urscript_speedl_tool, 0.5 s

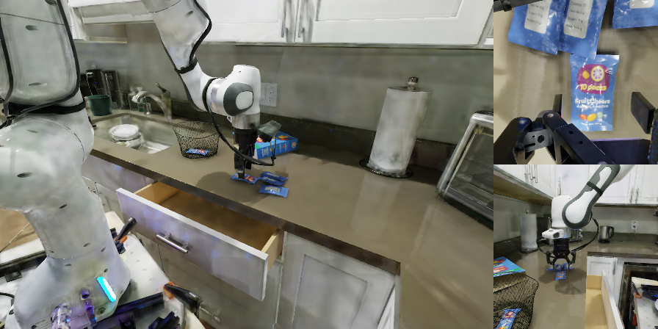R 2 398 741, 1 100 0, -32 1 -95, 69. Camera 430, 1 44 90, 100 -2 0

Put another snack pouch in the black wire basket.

speedl(in_tool([0.001, 0.001, 0.006, -0.01, -0.01, 0.01]), a=5)
rq_move(184)
